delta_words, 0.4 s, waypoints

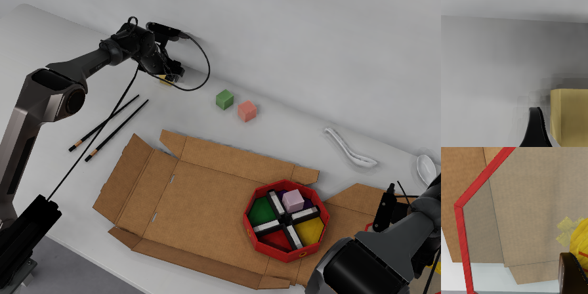R 349 866 412, 3 100 3, 42 -4 91, 24. L -144 952 970, 20 89 41, 90 0 -44, 54. Camera 984, 0 79 61, 100 0 0

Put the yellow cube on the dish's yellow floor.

R right 0 tipaway 0 close 14 L right 3 up 1 away 2 tipaway 1 tipright 1 open 1
